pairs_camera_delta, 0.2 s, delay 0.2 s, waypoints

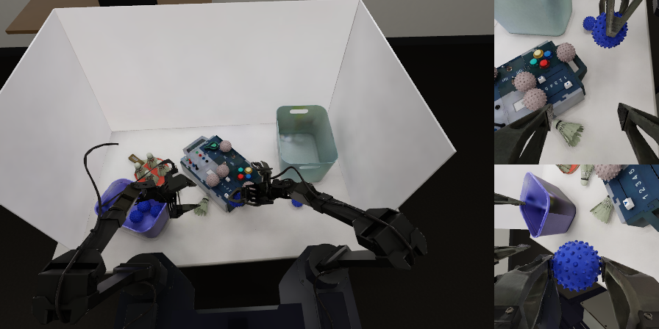R -37 121 908, -79 23 57, 62 23 75, 54. L -178 105 895, 73 12 68, 23 88 -41, 70. Camera 1054, 0 -55 -83

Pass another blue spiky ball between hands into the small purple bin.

R: position x=-11 y=+2 z=+22 rotation rx=+1.8 ry=-7.4 rz=+2.4 grip=-18 | L: position x=+73 y=+10 z=-3 rotation rx=+9.3 ry=+12.2 rz=+6.7 grip=+1
